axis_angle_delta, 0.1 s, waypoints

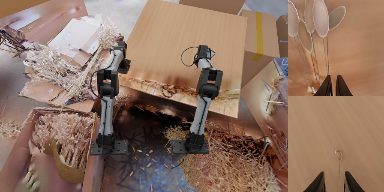R 582 -410 543, 51 -48 -71, -70 -71 -3, 24. L 511 152 538, 13 -12 -98, 89 -43 17, 8. Camera -177 44 1455, 47 -1 -88, -1 -100 1

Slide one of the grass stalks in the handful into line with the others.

right position: 0.1 0.1 0.1; rotation: -0.08 0.77 0.63 0.4; gripper: 2.4
left position: 0.5 1.2 4.3; rotation: 0.74 -0.65 0.16 10.3; gripper: 0.7
